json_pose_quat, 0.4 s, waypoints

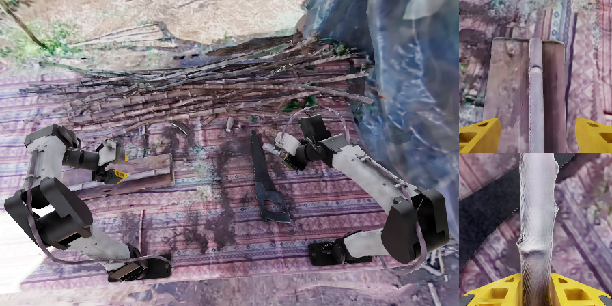R 318 -190 88, 26 32 -91, 83 -55 4, 18. L 310 366 125, 5 -67 -74, -99 -14 6, 55. Camera 4 36 872, 41 -3 -91, -7 -100 0
{"right": {"position": [0.318, -0.190, 0.088], "rotation": [0.080, -0.859, -0.467, -0.195], "gripper": 0.018}, "left": {"position": [0.310, 0.366, 0.125], "rotation": [0.256, 0.711, -0.605, 0.251], "gripper": 0.055}}

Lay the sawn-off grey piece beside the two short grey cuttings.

{"right": {"position": [0.309, -0.250, 0.077], "rotation": [0.106, -0.856, -0.469, -0.190], "gripper": 0.000}, "left": {"position": [0.308, 0.369, 0.141], "rotation": [0.241, 0.704, -0.614, 0.264]}}
